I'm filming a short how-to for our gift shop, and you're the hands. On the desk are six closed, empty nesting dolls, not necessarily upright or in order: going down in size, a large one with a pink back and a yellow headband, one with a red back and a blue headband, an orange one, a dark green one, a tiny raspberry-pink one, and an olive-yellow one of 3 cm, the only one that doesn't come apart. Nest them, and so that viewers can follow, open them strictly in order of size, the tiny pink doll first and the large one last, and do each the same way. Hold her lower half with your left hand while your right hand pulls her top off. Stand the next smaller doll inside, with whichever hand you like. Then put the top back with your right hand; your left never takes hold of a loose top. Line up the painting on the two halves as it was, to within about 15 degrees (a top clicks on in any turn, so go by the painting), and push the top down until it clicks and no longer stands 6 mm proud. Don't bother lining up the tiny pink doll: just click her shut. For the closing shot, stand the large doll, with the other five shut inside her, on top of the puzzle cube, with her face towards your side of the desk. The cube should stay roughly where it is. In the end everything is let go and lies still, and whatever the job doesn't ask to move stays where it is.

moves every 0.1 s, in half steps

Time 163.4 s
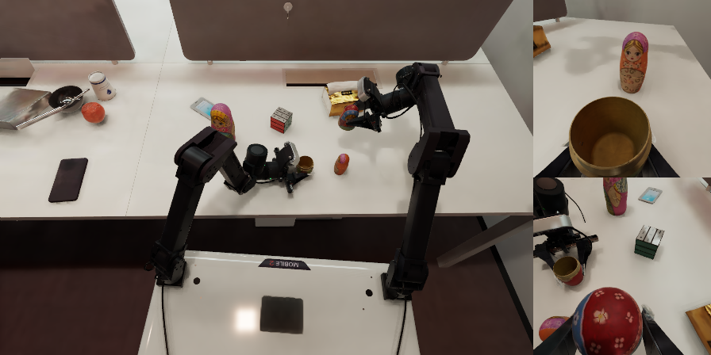C559 R564677409418556507511502599048 L535710385595521524525498403049

R500496502 L493506512502494502490
R500496502 L495504512502494502490
R500496500 L495504512502494502490
R500494500 L493506512502494502490
R500494502 L495506512502494502490
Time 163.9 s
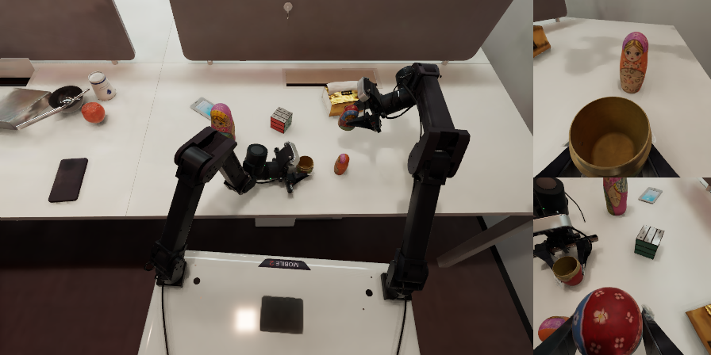C559 R564678409417556507510502599048 L535710385595521524525498403049

R500494502 L495504512502494502490
R500494500 L495506512502494502490
R500494500 L493506512502494502490
R500496500 L493504512502494502490
R500494502 L493504512502494502490
R500494502 L495504512502494502490
R500494500 L495504512502494502530
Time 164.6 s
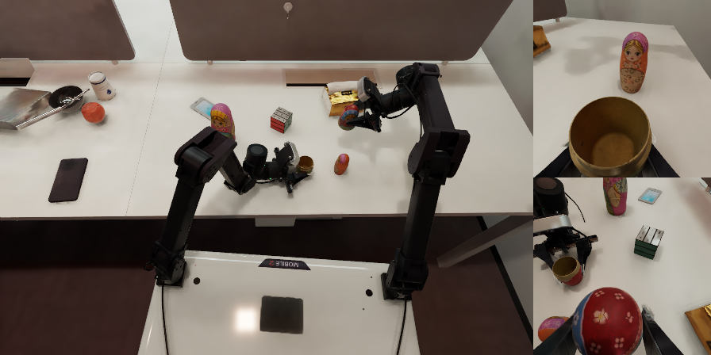C559 R564677410417556507510502599048 L535710385595521524525498403053

R500496500 L495504512502494502530
R500496500 L495504512502494502521
R500494502 L493506512502494502505
R500494502 L494504510502494502500
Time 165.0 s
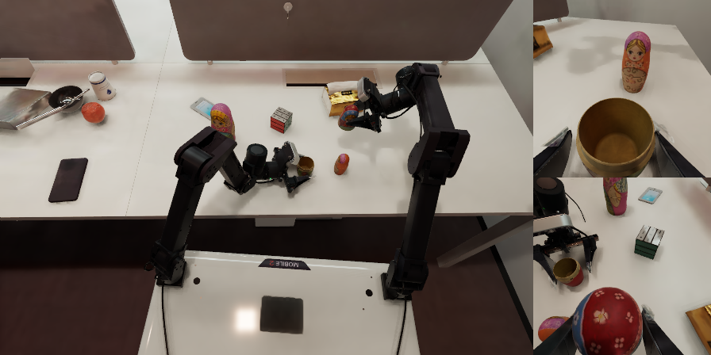C559 R564678409417556507510502599048 L535710386594522526527499404078

R500494502 L496504508
R500494500 L496504506
R500494500 L498504504
R500494500 L498502504
R500494500 L498502504
R500494500 L498504504
R500494502 L498502504
R500496500 L498502504
R500494500 L498504504
R500496500 L498504504
R500494502 L498502504
R500494502 L498502504
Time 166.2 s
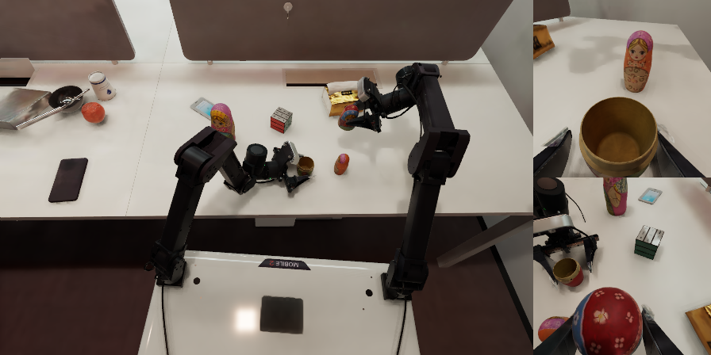C559 R563677410417556507510502599048 L535711386594522526527499404078

R500494502 L498502504
L498502504
L498502504
L498502502
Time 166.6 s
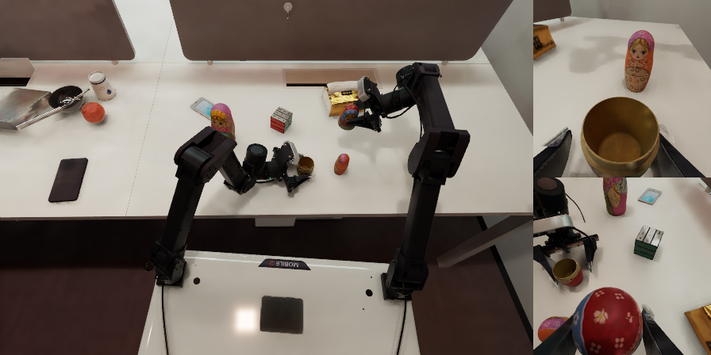C559 R563677410417556508510502599048 L535711386594522527528499404078

hold
hold
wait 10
L478492495
L457482490
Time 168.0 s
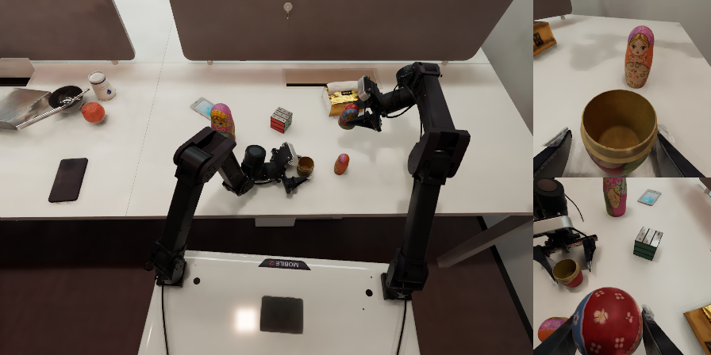C559 R563677410417556508510502599048 L533711386593523527528499404078

L450448492500492500500
L452418496502484500500
L504416504500470500500
L551432514496456502500
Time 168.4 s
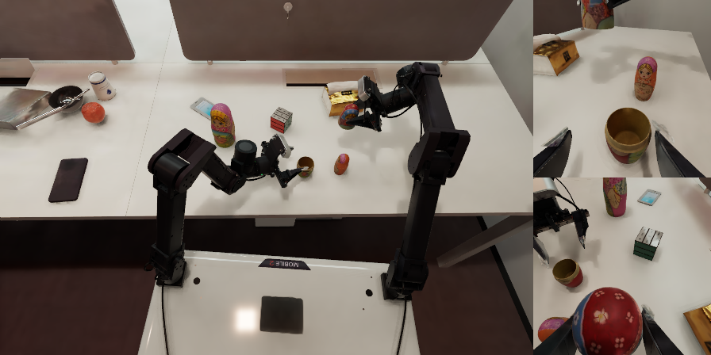C559 R563677410417556508510502599048 L528697385589522540541502409078

L586456500492448504500
L588464494492444504500
L581480480492442504500
L577490470494442502500
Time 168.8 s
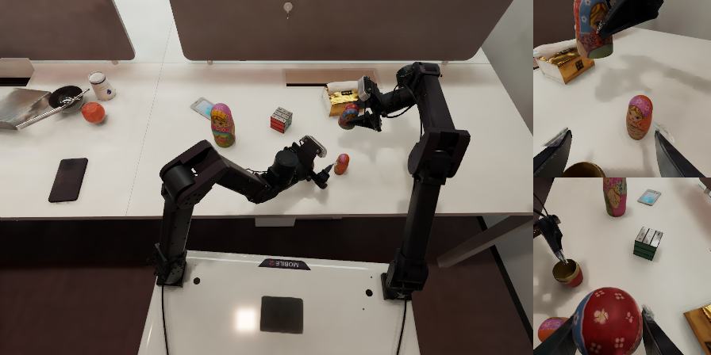C559 R563677410417556508510502599048 L544690383574524563564502423078

L564512457492440504500
L554522453494438504500
L533528472494442502500
L518530489496448502500
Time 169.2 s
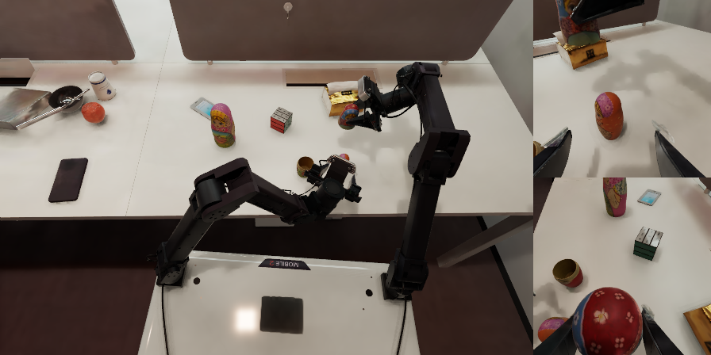C559 R563677410417556508510502599048 L558694373545528585588503452078

L503526514496466500500
L499520522498482500500
L499508518498492498500
L498500510
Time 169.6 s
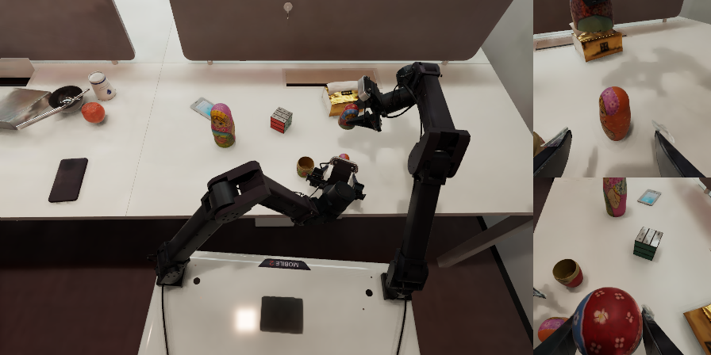C559 R563677410417556508510502599048 L558698376535529589593503462078

L500496502
hold
hold
hold
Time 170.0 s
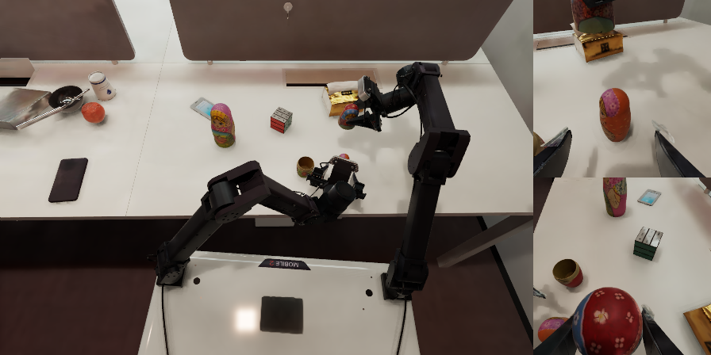C559 R563677410417556508510502599048 L558698376535529589593502463078

hold
hold
hold
L504502508500500500483
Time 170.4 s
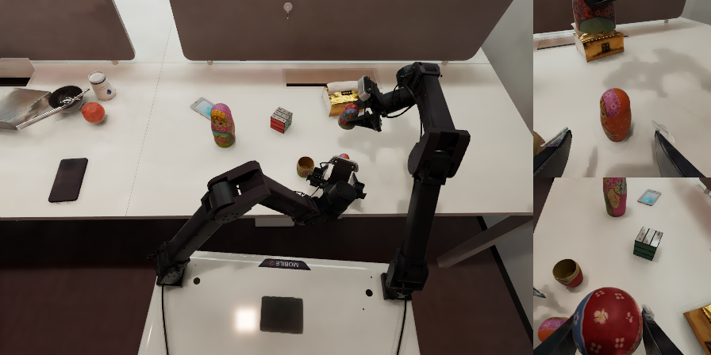C559 R563677410417556508510502599048 L559698376534529589593502464075

L507506518500500500483
L512512533500500502489
L516516545
L518514545
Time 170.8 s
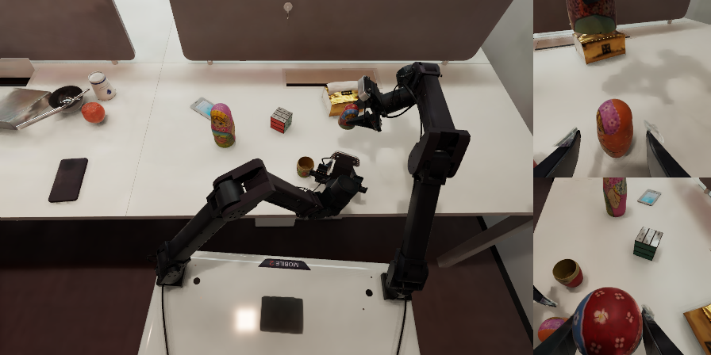C559 R563677410417556508510502599048 L561700383533529590594502465062

L518512541
L515508529
L511506519
L506502508
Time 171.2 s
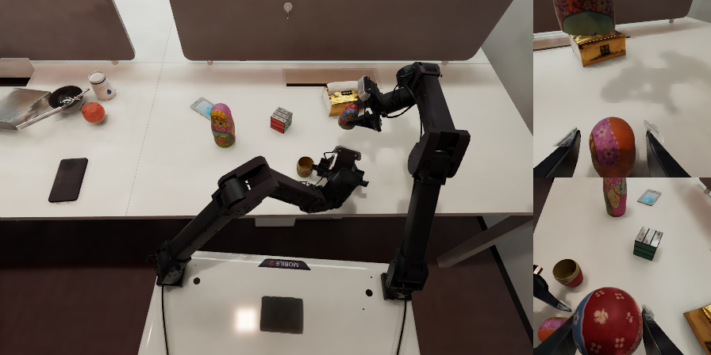C559 R563677410417556508510502599048 L563701388533529590594502465062

L504500504
hold
hold
hold
hold
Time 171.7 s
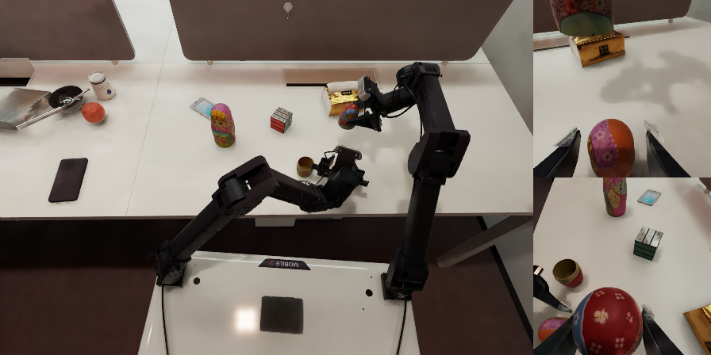C559 R563677410417556508510502599048 L563701388534529590593502464062

hold
hold
hold
hold
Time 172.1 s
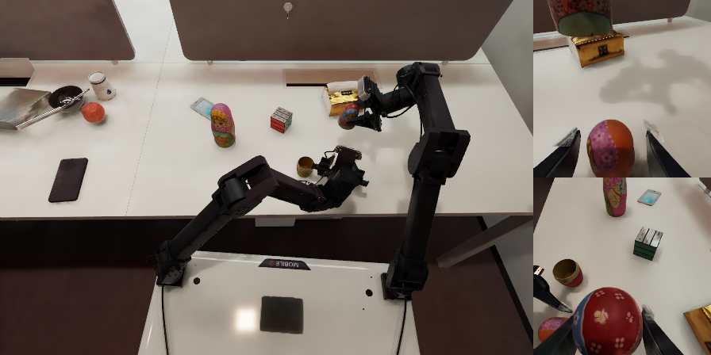C559 R563677410417556508510502599048 L563701388534529589593502464062

L500500500500500498460
L500502500500500500460
L500500500500500500472
L498500500500500500485
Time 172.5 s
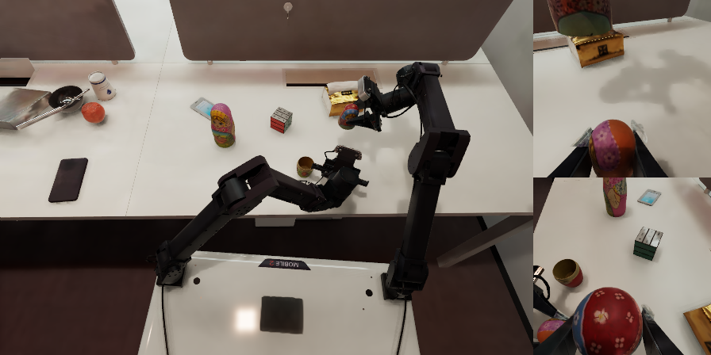C559 R563677410417556508510502599048 L563701388534529589593502463036

L498500500500500498486
L500500500500500498486
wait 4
L498476498500502500490
L498454498502504500490
L486426499502524500490
L472410497502542498490
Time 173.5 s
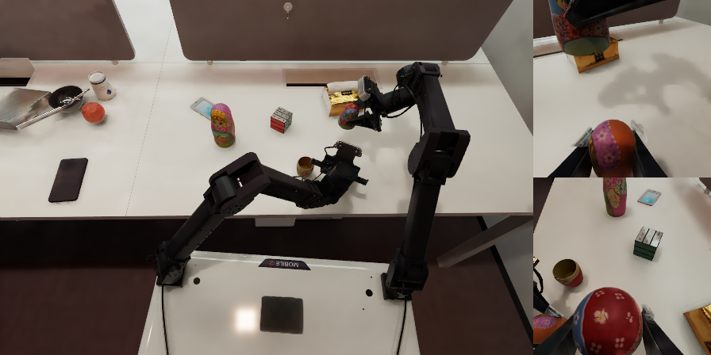C559 R563677410417556508510502599048 L561694387543531585589503455035

L450418498502554498490
L438432495502560496490
L429448489502562498490
L427452485502562498490
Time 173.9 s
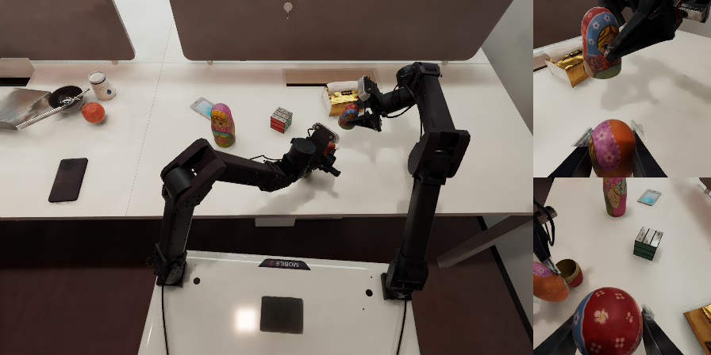C559 R563677410417556508510502599048 L549685388566531568572500430035

L431458483504564498490
L435470481502566498490
L455498480502558500490
L473518479502552500490
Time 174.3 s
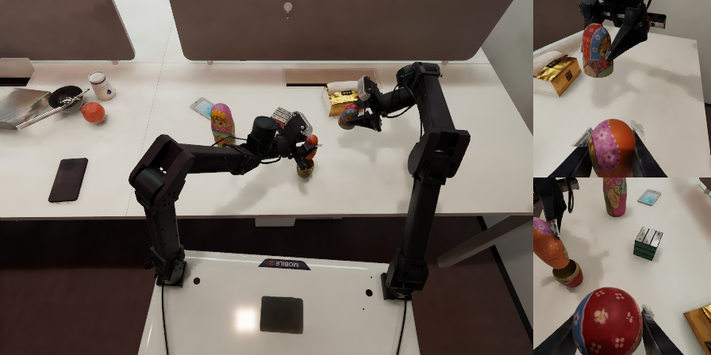C559 R563677410417556508510502599048 L536679387588529537539499408035

L493530480502534500490
L499532486500518502490
L504514490502508500490
L504500496
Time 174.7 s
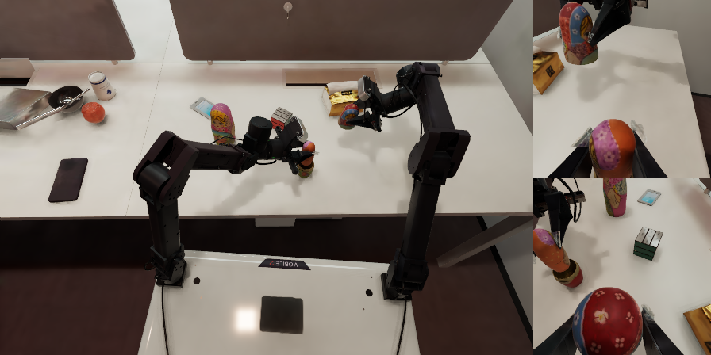C559 R563677410417556508510502599048 L535684385591530527529499404035

L504496498
L502496498
L502496498
L502496498
L502496498
L502496498
L502496496
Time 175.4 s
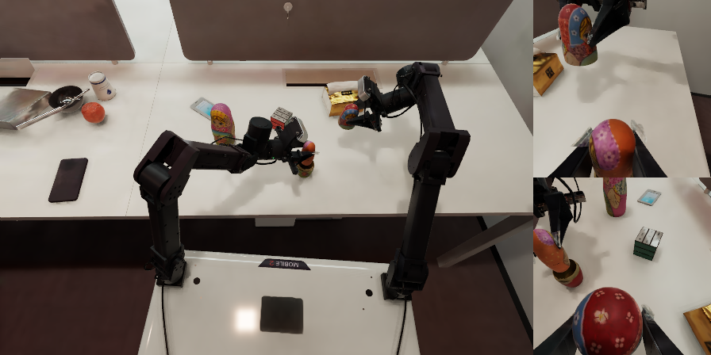C559 R563677410417556508510502599048 L535684385592530527528499404035

L502496498
hold
hold
L500506500
L502514502
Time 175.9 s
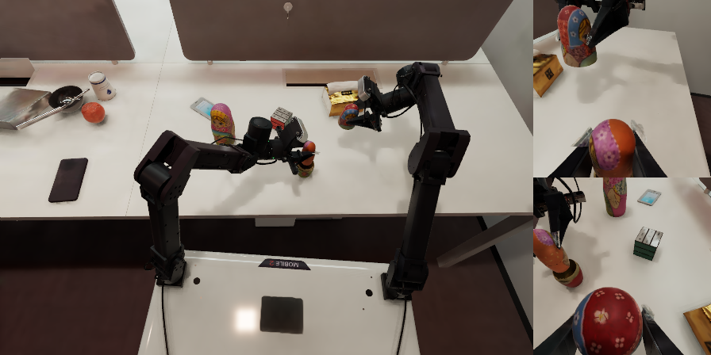C559 R563677410417556508510502599048 L535684385592529527528499404035

L500530502
L500542500
L500544500
L500542500
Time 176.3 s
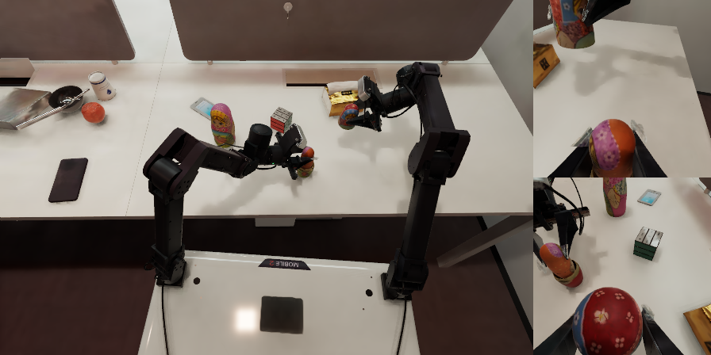C559 R563677410417556508510502599048 L535692385592530526528499404035

L500536500
L500534500
L500524500
L500516500
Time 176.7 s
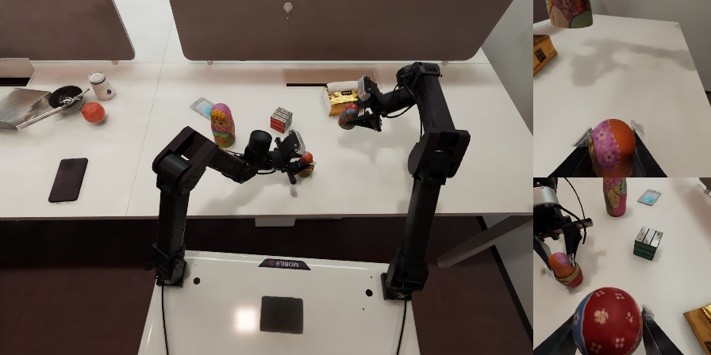C559 R563677410417556508510502599048 L535699385592529526528499404035

L500506500
hold
hold
hold
hold
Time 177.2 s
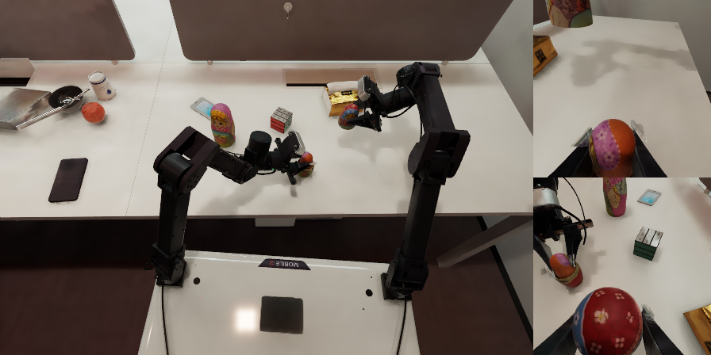C559 R563677410417556508510502599048 L535699385592529526528500404035

R481502483 L500502498500500500540
R460504468498502500490 L500502500500500500540
R427500447 L500502500500500500536
R403498435504502498490 L500502500498500500516
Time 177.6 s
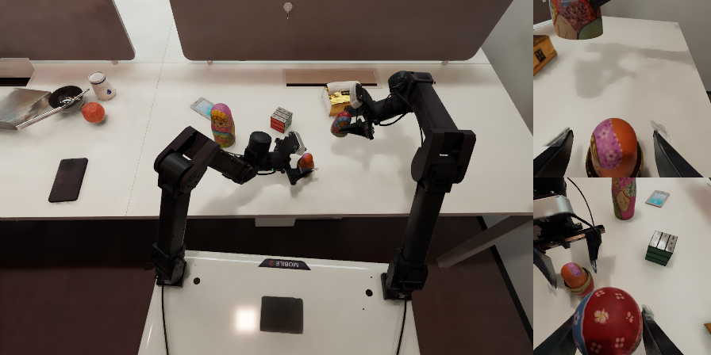C559 R557678403417555507511504599048 L535699385592529526528500404075

R394502429504504498490 L492506498500500498505
R399504433504506496490 L486514495500498496500
R415508446504506498490 L490536494500498494500
R432510455504508498490 L498550496502500492500
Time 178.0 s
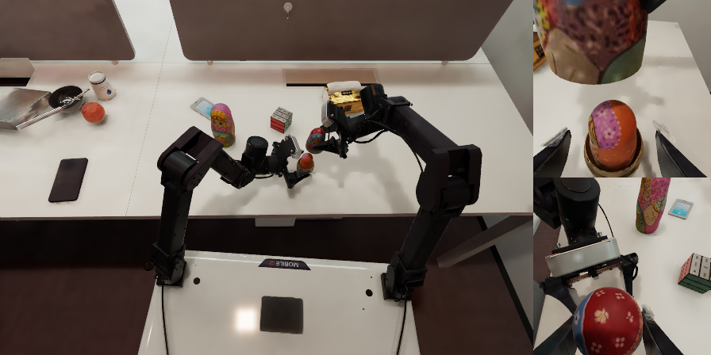C559 R537678387417556507510503599048 L534702385593527527528500404080

R459518478502508498490 L502550500502500492500
R478522493502506498490 L504538502502500492500
R494516506504504496490 L510516504502500494500
R500506506 L514504505
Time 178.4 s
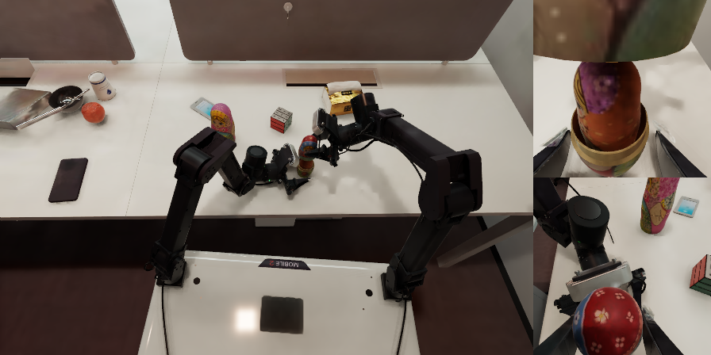C559 R531681384418556509513503599048 L534711384594523527527500404080

R500500506 L512494505
R500500506 L506498502
R500500506
R502500506
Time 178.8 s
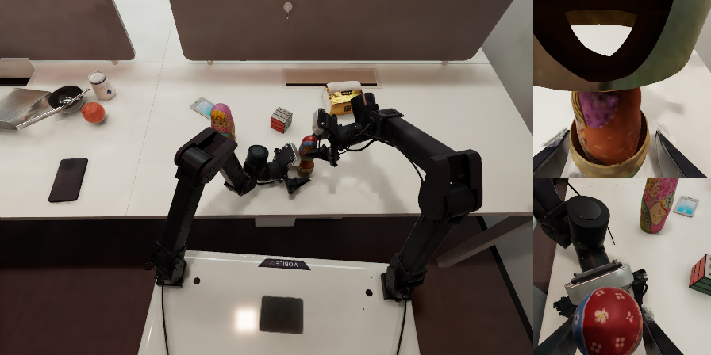C559 R531681384418557509513502599048 L535711385594522526527500404080

R502500506
R500500504
hold
hold
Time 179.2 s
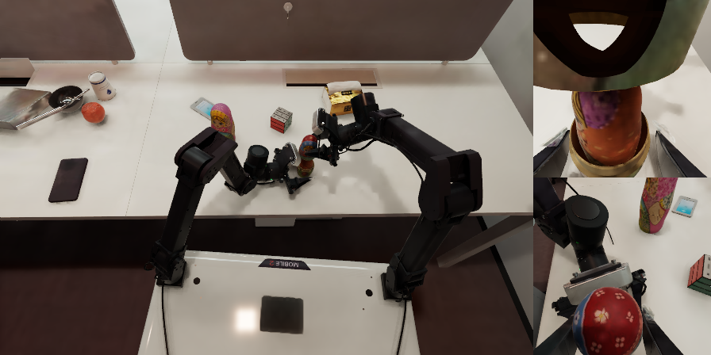C559 R531681384418557510513502599048 L536711385594522526527500404080

hold
hold
hold
hold
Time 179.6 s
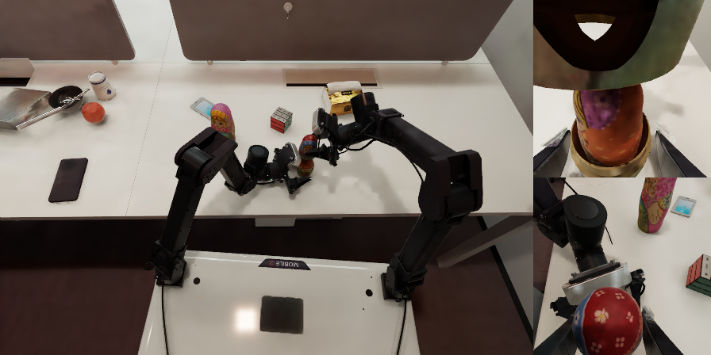C559 R531681384419557510513501599048 L536711385594522527528499404080

hold
hold
R502512498500502504490 L500502498500500500460
R502522498500500506490 L500500500500500498460
R504538496501500512490 L500500500500500498472
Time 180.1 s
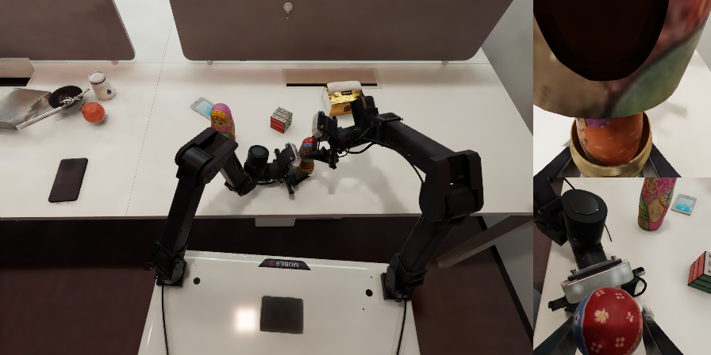C559 R532684384418557511514501599048 L536711385594523527528499404051

R504546496501498518490 L500498500502500500489
R506544498501500516490 L500498500502500500490
R504528502503498514490 L500498500500500500490
R500510502502498510490 L500498500500500500490
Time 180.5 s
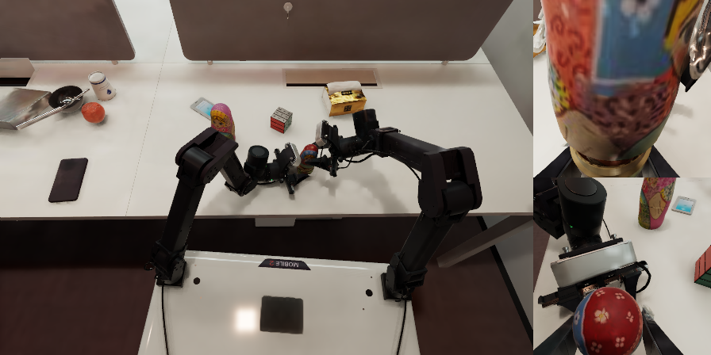C559 R533691383414549512514500599048 L536711385594522527528499404049

hold
hold
hold
R498502496
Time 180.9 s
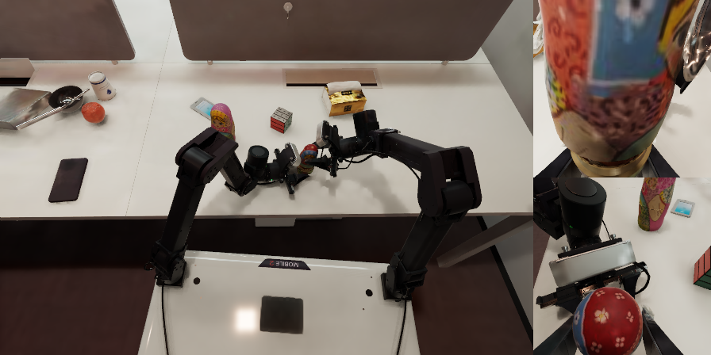C559 R533691383413548512514500599048 L536711385594522527528499404049

hold
hold
hold
R504510500
R508520502
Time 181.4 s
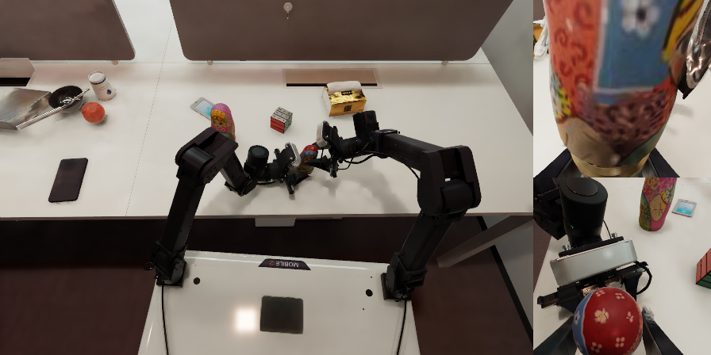C559 R533692383413548511514501599048 L536711385594522527528499404049

R506522502
R502516500
R500510500
R502510498
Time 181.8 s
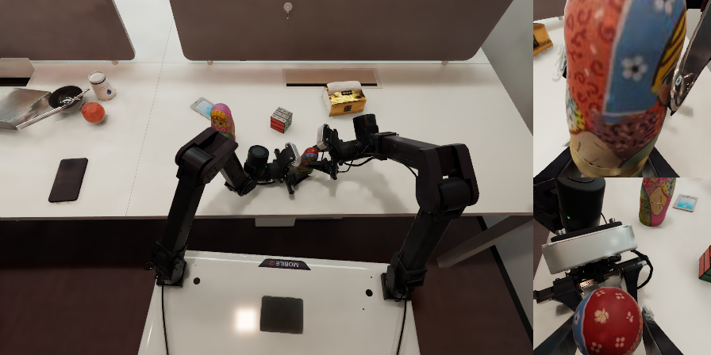C559 R533695383413547511514502599048 L536711385594522527528499404049

R502508498
R502508498
R502508498
R502508498
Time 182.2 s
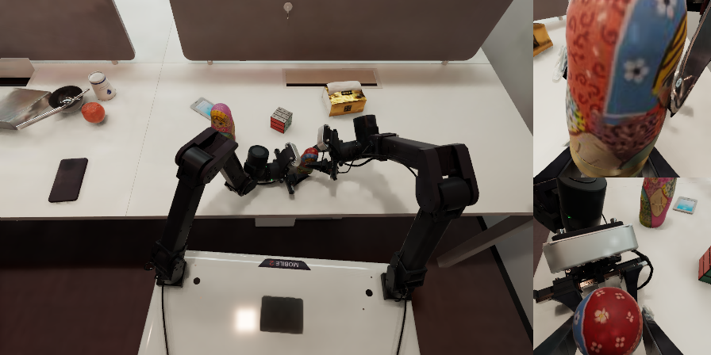C559 R533695383412547512513501599048 L536711385594522527528499404049

R502508498
R502508498
R502508500
R502508500
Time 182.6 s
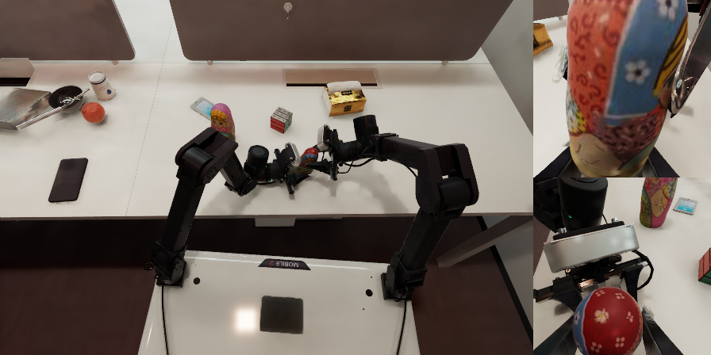C559 R533695383412546511513500599048 L536711385594522527528499404049

R502506500
R502508500
R502508500
R502506500
R502506500
R502506500
R502506500
R502506500
R500506500
R498506500
R498506500
R498506502
R498506502
R496506502
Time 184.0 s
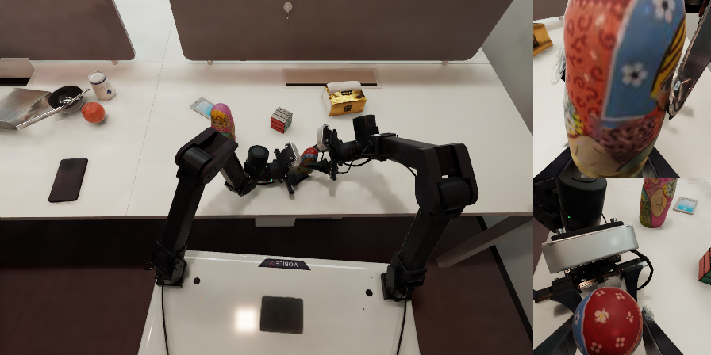C559 R533696383412547512513500599048 L536711385594523527528499404049

R494506502
R494504502
R494504502
R496504502
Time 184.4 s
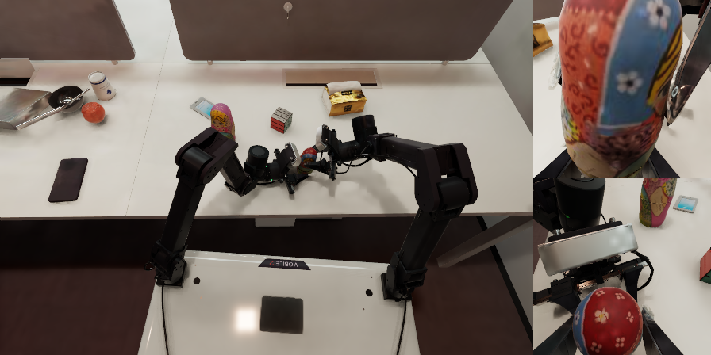C559 R533696383412547512514501599048 L536711385594523527528499404049

R496504502
R496504504
R498504508
R498504506
R498504504
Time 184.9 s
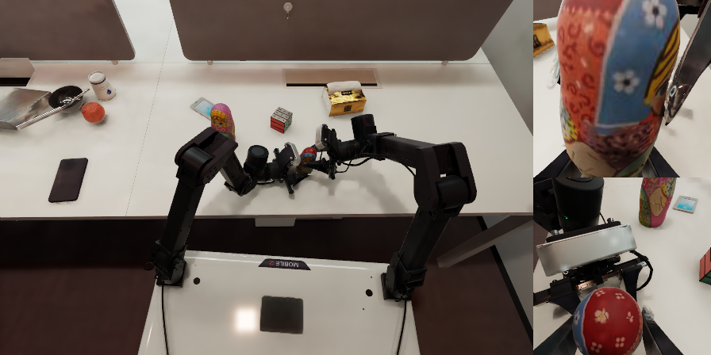C559 R532696384412547511514502599048 L535711385593523528529499404049

R498504504
R498504504
R498504496
R498504490
R498504490
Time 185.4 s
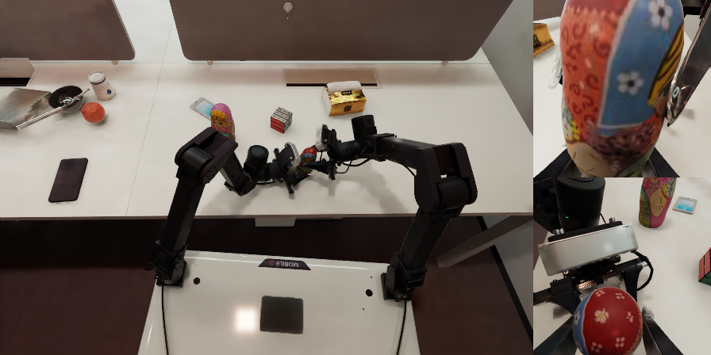C559 R532696384412547512514500599048 L535711385593523528528499404049

R498504492
R496504494
R496504494
R498504498
R498504500
R496504500498500494490
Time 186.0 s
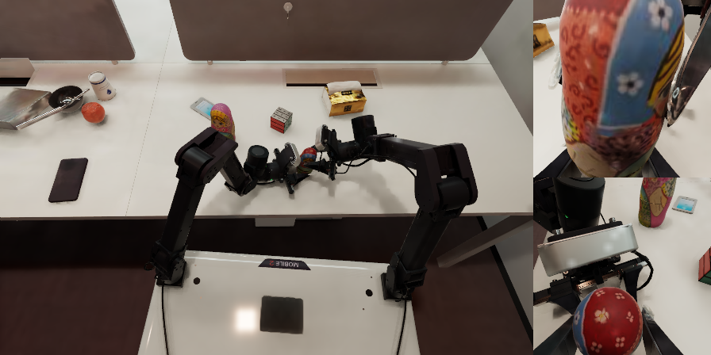C559 R532696384413547512514500599048 L535711385593523527528499404049

R496504500498500492490
R496504500497500488490
R496504498497500488490
R498506498499498486490
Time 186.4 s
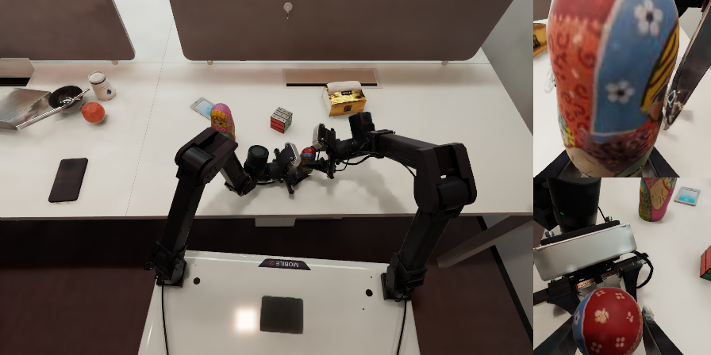C559 R532696384416553511515502599048 L535711385594523527528499404049

R500506498499498486490
R502506498500498492490
R502506498
R500506498
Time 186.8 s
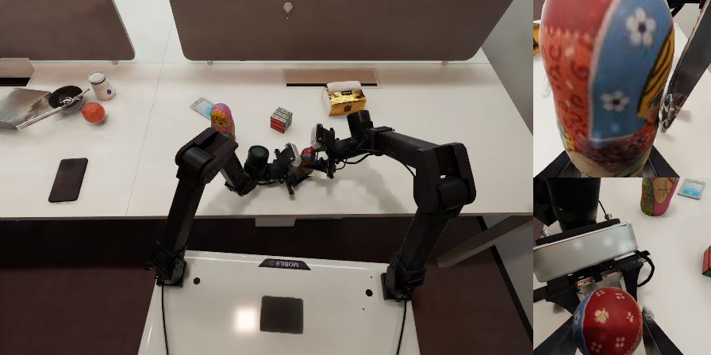C559 R532696384418556510514502599048 L536711384594522526527499404049

R500504500 L498500502
R500504500
R500504500 L498500504
R500504500
R500504500
R500504500
R500504500
R502504500
R502504500
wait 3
R500518500
R498530500
